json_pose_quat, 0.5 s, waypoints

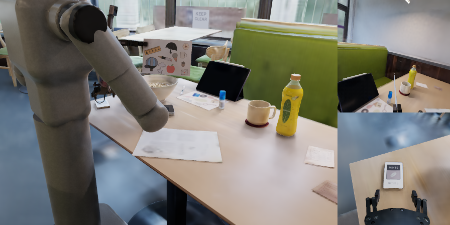R 249 194 74, 24 68 -69, 94 -34 -1, 70. L 460 173 272, 63 -78 -2, -76 -62 20, 2. Camera -290 -893 511, 58 70 -40, 77 -64 0
{"right": {"position": [0.249, 0.194, 0.074], "rotation": [0.228, -0.754, -0.528, -0.318], "gripper": 0.070}, "left": {"position": [0.460, 0.173, 0.272], "rotation": [0.363, 0.673, -0.241, 0.597], "gripper": 0.002}}

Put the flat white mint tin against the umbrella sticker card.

{"right": {"position": [0.240, 0.201, 0.074], "rotation": [0.228, -0.754, -0.529, -0.317], "gripper": 0.071}, "left": {"position": [0.461, 0.174, 0.272], "rotation": [0.361, 0.675, -0.240, 0.597], "gripper": 0.000}}
